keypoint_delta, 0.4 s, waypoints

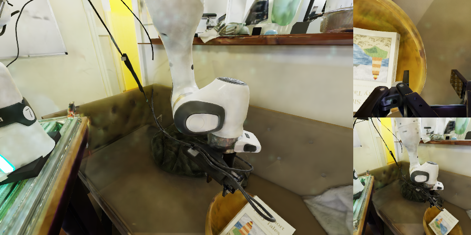R 126 425 304, 1 100 -5, -60 5 80, 61. Camera 609, -1 48 88, 100 2 0

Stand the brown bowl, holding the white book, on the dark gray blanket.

R504499499499501508505500500
